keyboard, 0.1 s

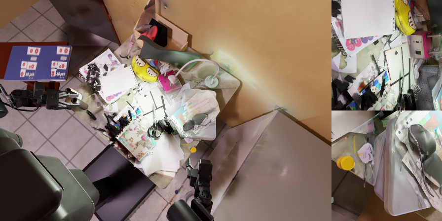R 148 770 -30, 9 78 62, 99 -4 -9, 68. L -446 743 262, 78 61 16, 21 -1 -98, 46. Camera 892, 0 96 27, 100 0 0

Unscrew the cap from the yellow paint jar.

R> d1 f2 w3 k1 q1 x2 L> d2 s1 e1 x1
